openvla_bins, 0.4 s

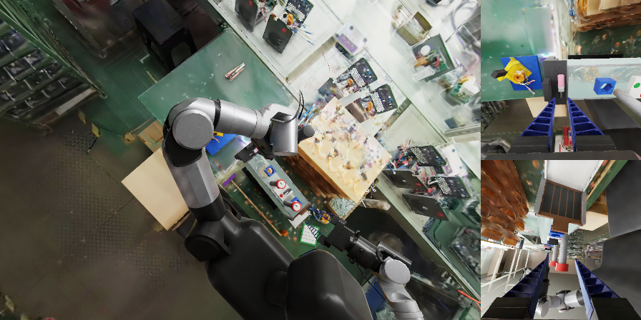R 288 234 773, -68 -46 57, -59 80 -7, 58. L 71 -43 794, -15 10 98, 62 78 2, 26. Camera 1058, 16 -10 -98

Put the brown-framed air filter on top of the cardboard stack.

137 139 146 125 116 156 142 128 128 128 128 128 128 62
